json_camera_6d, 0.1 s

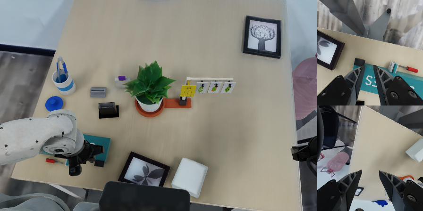R 409 120 799, -8 11 99, -98 19 -10, 43. L -238 183 931, 4 48 88, -100 9 -1, 21. Camera 988, 0 -43 -90
{"right": {"position": [0.409, 0.120, 0.799], "rotation": [0.201, 0.975, -0.092, -0.976, 0.192, -0.099], "gripper": 0.043}, "left": {"position": [-0.238, 0.183, 0.931], "rotation": [0.083, 0.872, -0.482, -0.996, 0.091, -0.007], "gripper": 0.021}}

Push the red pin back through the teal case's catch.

{"right": {"position": [0.409, 0.120, 0.799], "rotation": [0.201, 0.975, -0.092, -0.976, 0.192, -0.099], "gripper": 0.042}, "left": {"position": [-0.246, 0.182, 0.930], "rotation": [0.148, 0.865, -0.480, -0.988, 0.153, -0.028], "gripper": 0.021}}
